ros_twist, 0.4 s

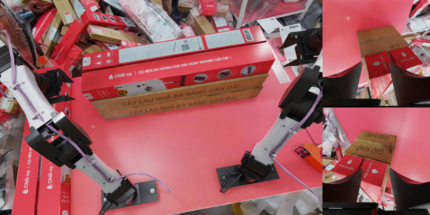R 328 -420 235, 32 4 -95, -95 7 -31, 64. L 360 357 233, 30 -7 -95, 95 -1 30, 63. Camera -109 30 853, 47 2 -88, -16 -98 -10

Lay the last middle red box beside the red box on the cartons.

right_twist: {linear: {x: -0.062, y: -0.018, z: 0.070}, angular: {x: -0.01, y: -0.06, z: 0.00}}
right_gripper: {position: 0.087}
left_twist: {linear: {x: -0.061, y: 0.017, z: 0.072}, angular: {x: -0.01, y: -0.07, z: -0.01}}
left_gripper: {position: 0.087}
